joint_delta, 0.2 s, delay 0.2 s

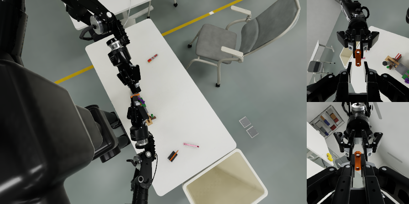R joints 24 -31 16 88 -27 36 40, 270 6 368, 31 90 30, 51 -42 75, 12. L joints -104 44 33 -103 -16 -34 2, 292 38 371, -1 -87 -48, -51 42 -75, 27. Camera 280 -142 846, 11 21 -97, 89 -46 0

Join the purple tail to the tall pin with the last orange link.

R500500500500500500500488 L507480495501498516492499
